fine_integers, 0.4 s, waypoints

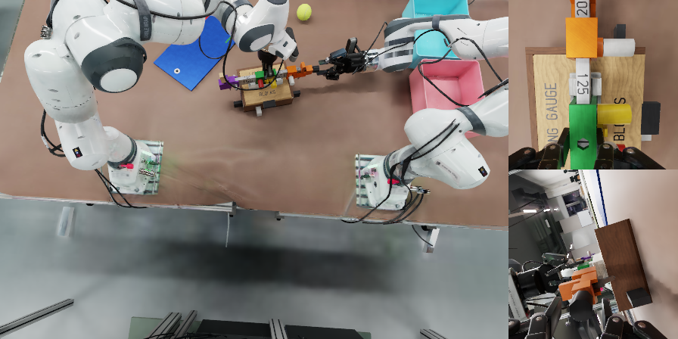R 404 -232 107, -22 97 1, -30 -6 -95, 45. L 348 -7 132, 0 1 -100, -97 -25 0, 28. Camera -246 9 1035, 22 1 -98, 6 -100 0
40401,-23168,10705,-15730,711,4238,4472,34803,-656,13236,-24759,19265,123,2846

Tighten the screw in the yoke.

40950,-25741,10905,-15796,506,4355,4360,34813,-653,13244,-24710,19281,107,0
